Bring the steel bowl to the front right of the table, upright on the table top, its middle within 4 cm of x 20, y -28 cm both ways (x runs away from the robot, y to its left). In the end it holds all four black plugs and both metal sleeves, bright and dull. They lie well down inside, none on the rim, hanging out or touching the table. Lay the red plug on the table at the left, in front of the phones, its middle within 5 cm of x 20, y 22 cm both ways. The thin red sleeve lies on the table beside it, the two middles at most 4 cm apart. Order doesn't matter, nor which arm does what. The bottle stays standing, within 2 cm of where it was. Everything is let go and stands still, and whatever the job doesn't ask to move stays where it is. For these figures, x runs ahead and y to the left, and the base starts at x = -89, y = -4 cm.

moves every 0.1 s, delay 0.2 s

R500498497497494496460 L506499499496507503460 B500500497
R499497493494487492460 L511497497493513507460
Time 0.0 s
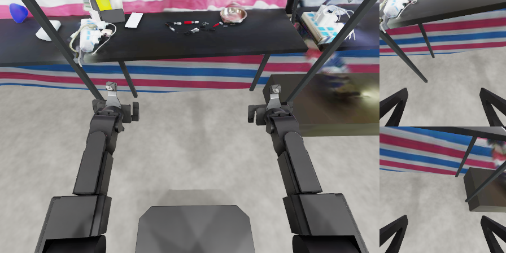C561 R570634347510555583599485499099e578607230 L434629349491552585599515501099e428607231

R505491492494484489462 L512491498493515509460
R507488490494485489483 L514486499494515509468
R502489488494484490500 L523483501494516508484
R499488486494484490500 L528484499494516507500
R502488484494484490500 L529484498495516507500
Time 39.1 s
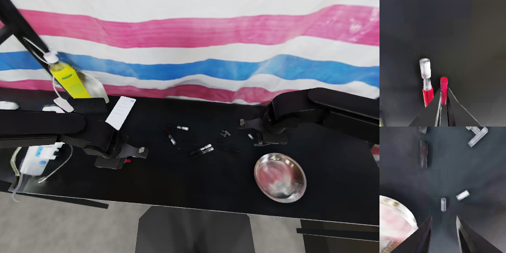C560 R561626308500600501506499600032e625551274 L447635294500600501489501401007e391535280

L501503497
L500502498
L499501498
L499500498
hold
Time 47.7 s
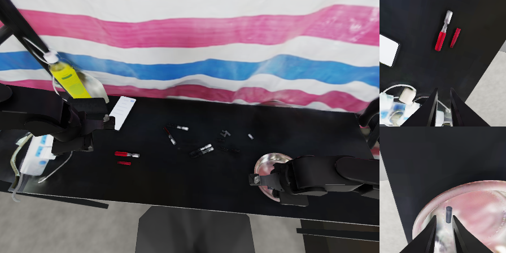C560 R566632270500600498510502599021e636550257 L432609295500600500523500403017e376519261

R493473537503515501500
R495483531503511500500
R490489533503510502500
R490493538502515501500
R492494537503512501500
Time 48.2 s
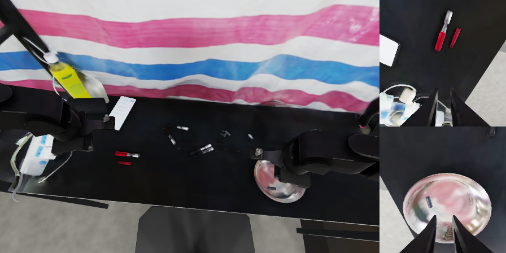C560 R565622280500600498530502595021e636547259 L432609295500600500523500403017e376519261

R491495536502512501500e490500520
R493497539501516500500e487499523
R493497535502511500500
R492501531501511500500
R493502532500514500500
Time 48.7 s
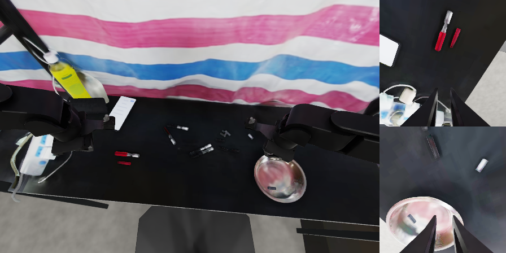C560 R562621296500600500553500585021e631549266 L432609295500600500524500403017e376519261

R491500533501512501500
R493499530502511501500e488496519
R495500525501511501500e490494518
R495501521501508500500
R493503515501507501500
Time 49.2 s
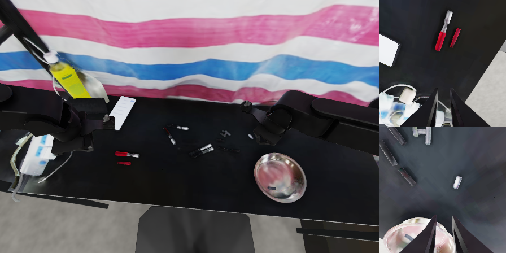C560 R560623308500600500570500571021e626552272 L432609295500600500523500403017e376519261

R494501511500505501500
R495500510500506501500e493495511
R495501510500508501500e493494512
R496500511501506499500
R494500510501507500500
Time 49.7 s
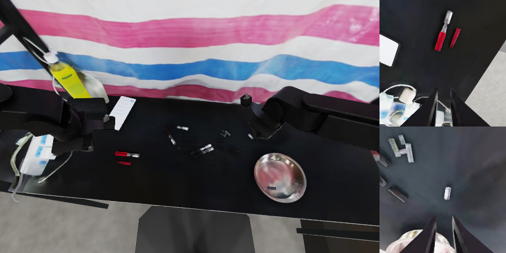C560 R559625313500600500579501561021e623552276 L432609295500600500523500403017e376519261

R493501509501507501500
R494499506500504501500
R495499503e497496506
R495498503e498496505
R496496504
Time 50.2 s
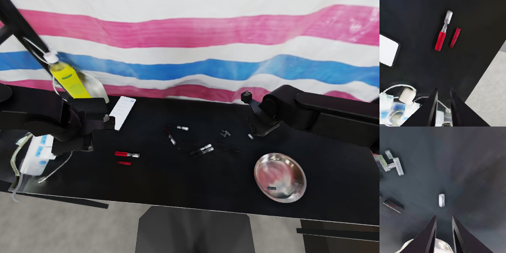C560 R559627315501600500585499553021e621552278 L432609295500600500523500403017e376519261

R496495506
R495495506
R496496505
R498497502
hold
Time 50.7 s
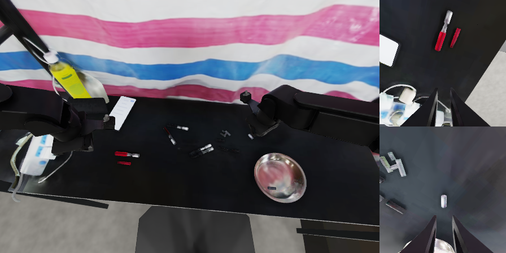C560 R558627316500600500585500553021e621551279 L432609295500600500523500403017e376519261

hold
hold
R499506501500500501512
R499513500500500501512
R500513499499501500507
R500513496
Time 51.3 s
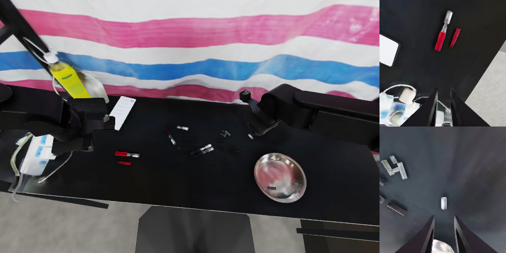C560 R558627317499600501585500553029e620551279 L432609295500600500523500403017e376519261

R500514495
R500515495
R501512494
R501511494e498500502
R501512494e497500503
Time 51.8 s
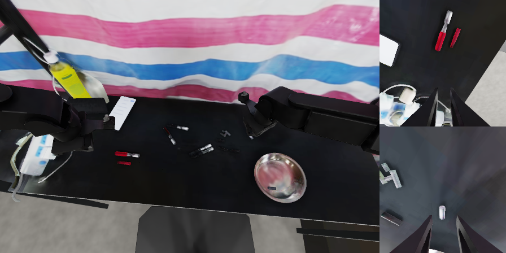C560 R557631318499600502585500552033e619553280 L432609295500600500523500403017e376519261

R502511495
R501506501
R500505500
R500505498
R500504497
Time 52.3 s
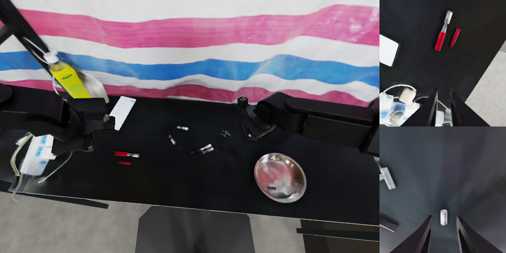C560 R558635317499600501585500552033e618554280 L432609295500600500523500403017e376519261

R500503497
R500503497
R500503497
R500503497
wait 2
R500501499500501500468
R500502499500501500468
R500502499500500500482
R501504496499500499494
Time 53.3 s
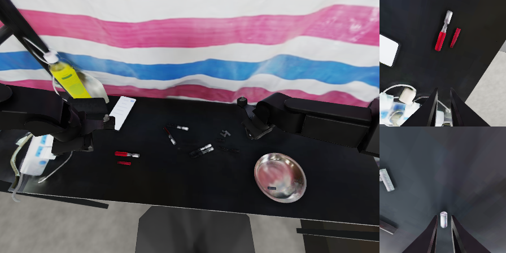C560 R557635317499600501585500552012e618554281 L432609295500600500523500403017e376519261

R502493497499500499495
R501483496500500500495
R503468491501494500495
R505455485501487501495
R513459482503486501495
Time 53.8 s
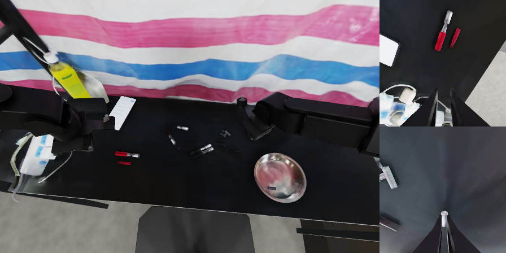C560 R557633315500600499585501553006e619553280 L432609295500600500523500403017e376519261

R514470476504487501495
R512479472502488500495
R512484470501488500495
R512488467501487500495
R514490468501488500495
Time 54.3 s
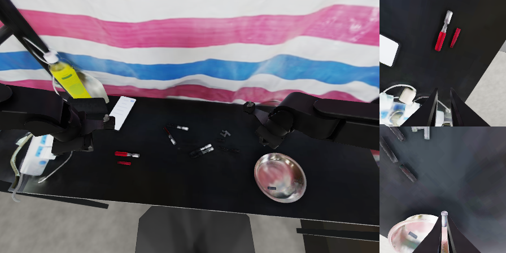C560 R561622303500600499571501571006e628544275 L432609295500600500523500403017e376519261

R513493466501489501495
R513496464501488501495
R513496464500489500495e514485482
R513499466500489500495
R512502467500487500495
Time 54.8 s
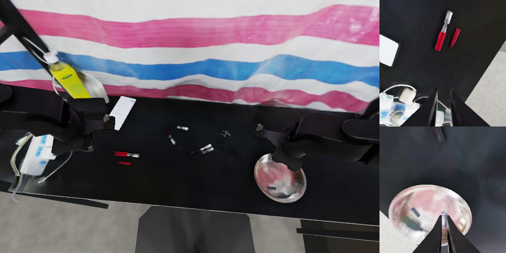C560 R567621288500600501553500585006e634540267 L432609295500600500523500403017e376519261

R512503470500490500495
R510510475499490500495
R507512483500490500495
R507512491501493500495
R508511494500495499495
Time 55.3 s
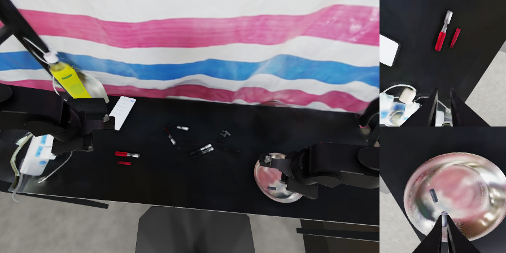C560 R570626274499600500533500594006e638538262 L432609295500600500523500403017e376519261

R508507497501497499495
R505506500
R504506501500499499495
R504506502
R501506504
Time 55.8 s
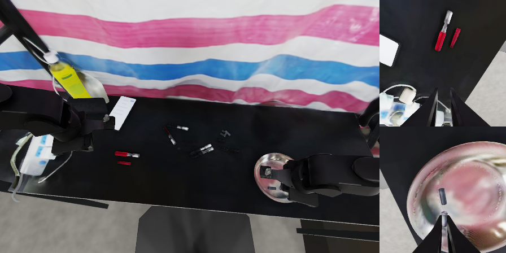C560 R572631270499600500526501597006e637540262 L432609295500600500523500403017e376519261

R499506503502499500495
R500506503501498500495
R500502502
R500500503e501502496
R500499504e501501496
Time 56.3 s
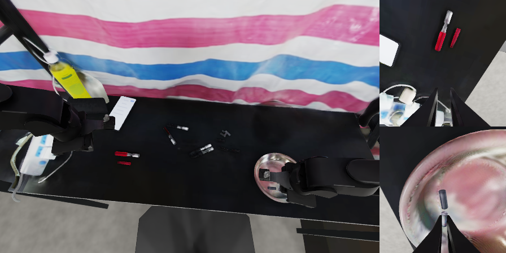C560 R573634270500600500524500597006e637541262 L432609295500600500523500403017e376519261

R501500503
R502499504
R502499504
R502499504
R502499504
R502500503
R502500502
R502500502
R502500502
R502500501
R501500501
hold
R501500500501500500517
R501500500500500500517
R500499498499501500513
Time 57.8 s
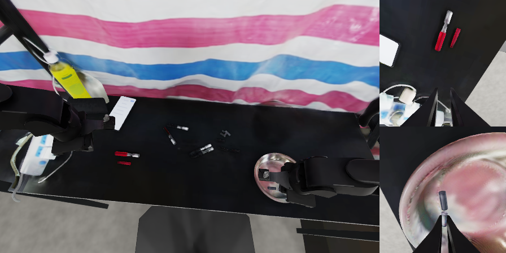C560 R572634271499600500523500597007e637542261 L432609295500600500523500403017e376519261

R496497496
R494496496
R495497497
R496497497
R497498498
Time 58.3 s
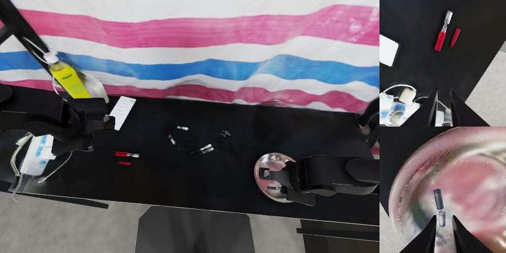C560 R573635271500600501524499597021e637542261 L432609295500600500523500403017e376519261

R498498499
R498487500
R498475501
R485466511502497501500
R474463522503495500500
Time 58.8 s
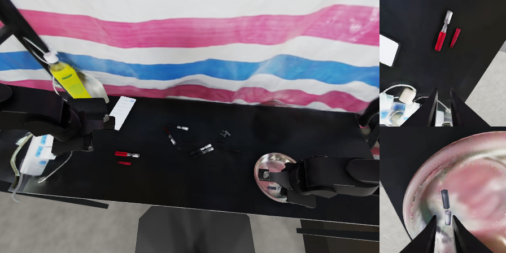C560 R572633269500600498524502597021e636542262 L432609295500600500523500403017e376519261

R463474526503492502500
R457485526503489504500
R462491524502489502500
R479494519502494500500
R479498521502495500500
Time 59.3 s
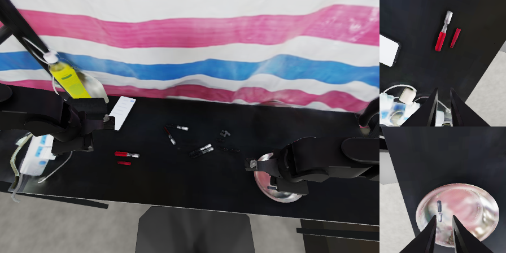C560 R559621275500600498512502599021e632542270 L432609295500600500523500403017e376519261

R476501523502493499500
R465500529503491500500
R477499522502495500500
R480500522502495500500
R476502523501493499500e472495529
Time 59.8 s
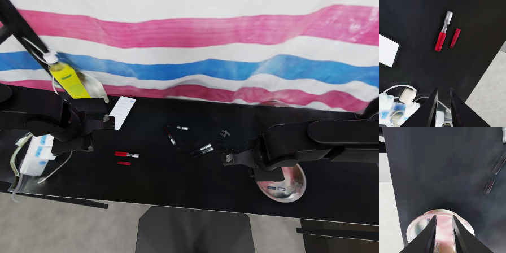C560 R546620282499600499499501600021e621546282 L432609295500600500524500403017e376519261

R466502529503492499500e462494536
R479501521503494499500
R482505518501495499500
R478507520500493498500
R467506528502491499500
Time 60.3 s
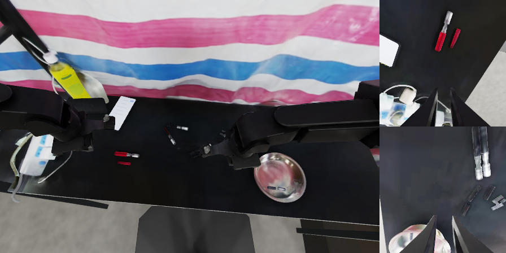C560 R534620289498600500487500599021e608545293 L432609295500600500524500403017e376519261

R478503521502495499500e471489521
R485505519502496498500e474488518
R485506519502494498500
R479506520502494499500
R483505518502495499500
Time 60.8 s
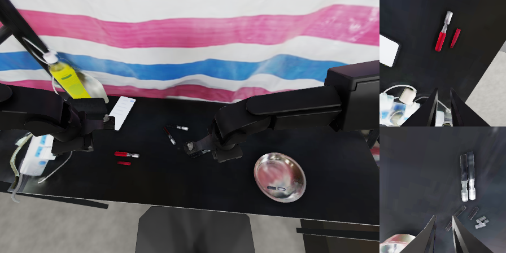C560 R523622295498600499475501597021e597544301 L432609295500600500523500403017e376519261

R490504516502497498500
R492504514502497498500
R492503512502496499500
R493502513502496499500
R494502513502496499500
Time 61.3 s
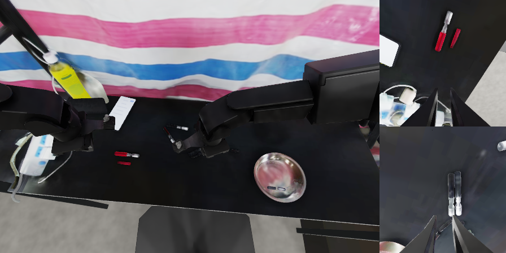C560 R516625299499600499466501594021e588544304 L432609295500600500523500403017e376519261

R494502514503496499500
R494502513503496499500
R495502512502497499500
R497501511
R499500510
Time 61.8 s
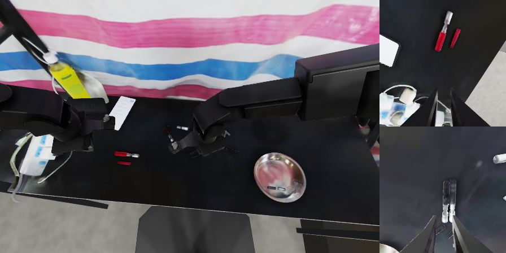C560 R512626300498600498460501592021e584544306 L432609295500600500523500403017e376519261

R500499508
R500499508
R500499508
R499499506
R500500503
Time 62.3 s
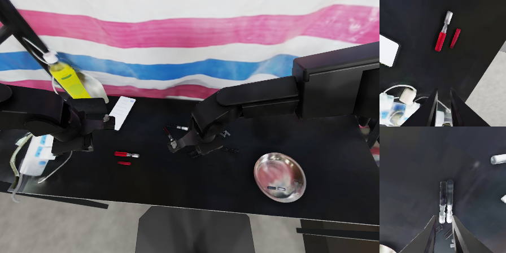C560 R512626302499600499459500591021e582543306 L432609295500600500523500403017e376519261

hold
hold
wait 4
R498507498500500500522
R496513496500500500522
R496511494499501500512
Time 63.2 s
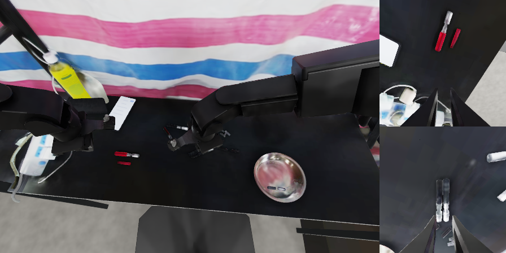C560 R512626303499600501459499591026e582543307 L432609295500600500523500403017e376519261

R498513492
R499514493
R500514494
R500510493
R500509495
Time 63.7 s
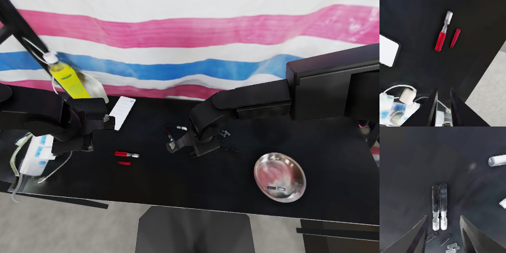C560 R511630303499600502459498591042e580545306 L432609295500600500523500403017e376519261

R499510495
R500511494
R500510493
R500509494
R500507494
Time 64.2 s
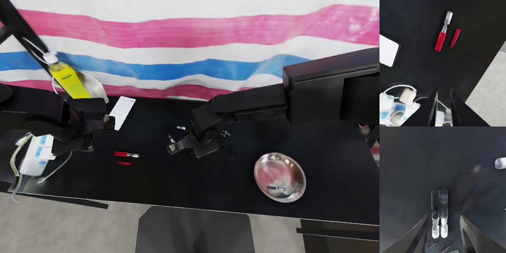C560 R511633303499600502459498591042e579547306 L432609295500600500523500403017e376519261

R500505494
R500504494
R500504495
R500503496
hold
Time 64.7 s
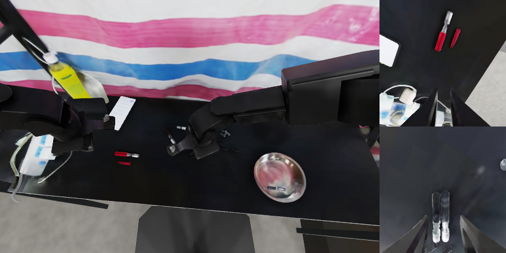C560 R511635303499600501459499591042e579548306 L432609295500600500523500403017e376519261

hold
hold
R500501499500500499460
R500501499500500499460
R499501500500500500473
R500501500500500500482
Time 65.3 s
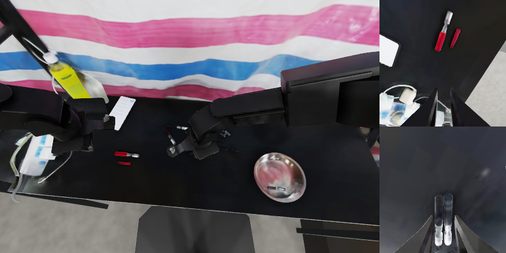C560 R510636302499600500459499591023e578549305 L432609295500600500523500403017e376519261

R502488500500500500482
R502475500500501500482
R513460494500504501490
R527451494502508501490
R538463491501509501490
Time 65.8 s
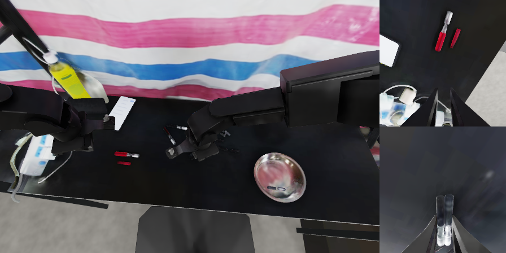C560 R511632300501600499460501592019e580548305 L432609295500600500524500403017e376519261

R536478486500506502490
R534485483500506502490
R524488488500505501490
R526491488500505501490
R529494486500506501490
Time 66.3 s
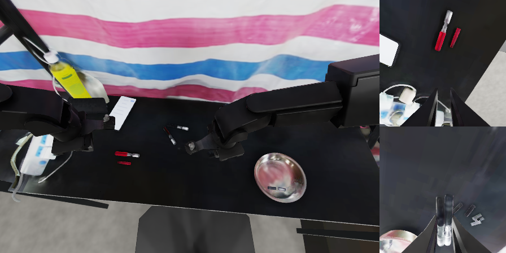C560 R526621296501600501473499596019e598541301 L432609295500600500523500403017e376519261

R540496483499508500490e538489478
R528496487499506500490e526489485
R527495486500504500490
R530494488501506501490
R541496483500508500490
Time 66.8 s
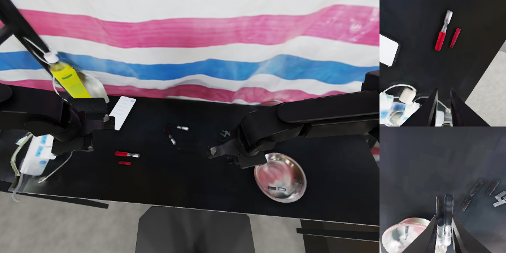C560 R539620290500600500483500599019e611539293 L432609295500600500523500403017e376519261

R529497486499505500490
R526500483498505500490
R529501484500506501490
R540504480499508499490
R529502484498506499490
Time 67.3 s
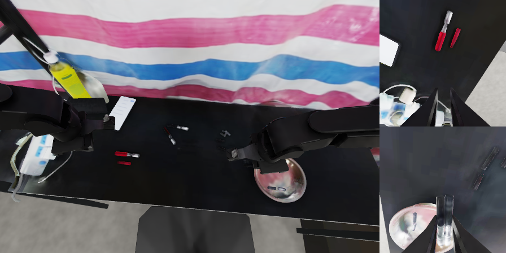C560 R552620286499600502492498600019e622536285 L432609295500600500524500403017e376519261

R519507489499506500490
R516512491500506501490
R521516488499507499490
R522514492500507498490
R517510496500505499490
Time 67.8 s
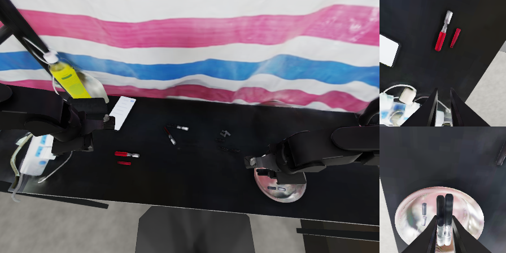C560 R562625280498600501502499600019e630536276 L432609295500600500524500403017e376519261

R513509497499503498490
R510509500500503498490
R507508500
R505507500
R504507500
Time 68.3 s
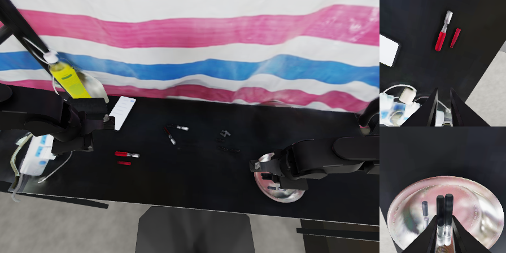C560 R567631279499600501507499600019e631538273 L432609295500600500523500403017e376519261

R503508500e501506496
R501507500e500507497
R499503502
R499499506
R499498505
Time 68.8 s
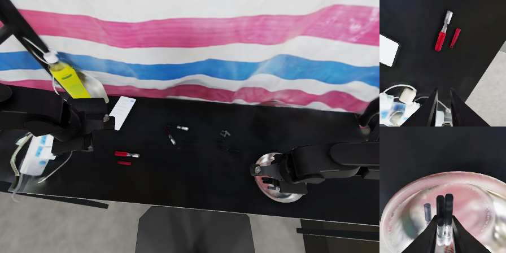C560 R568635277500600499508501600019e631540272 L432609295500600500523500403017e376519261

R499498505
R499498504
R499497504
R499498503
R499498502
R500499501
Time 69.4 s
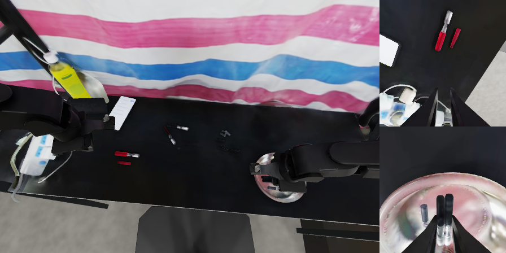C560 R568635278500600500508500600019e631540272 L432609295500600500523500403017e376519261

R500499501
hold
hold
R500499501500501500519
R500499500500501500519
R500499500500501500517
R500500499
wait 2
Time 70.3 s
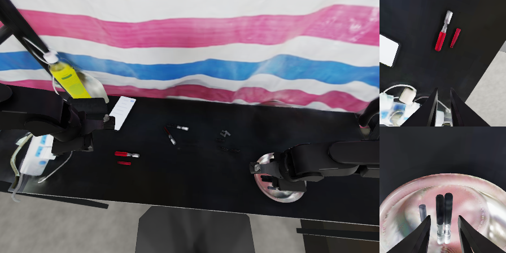C560 R568635279500600501509499600037e631540272 L432609295500600500524500403017e376519261

hold
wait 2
R499488500
R498475500
R483465510
R474461520
